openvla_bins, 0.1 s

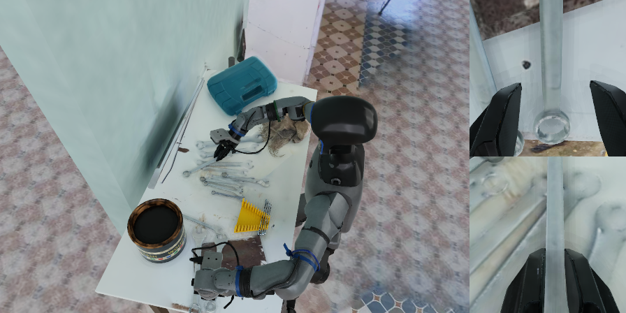R -64 4 1224, -59 74 33, -54 -66 52, 12. L -59 368 922, 4 47 88, 99 7 -8, 45. Camera 980, 0 -61 -79

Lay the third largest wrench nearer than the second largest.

128 126 125 127 126 128 0 130 124 128 130 129 132 143
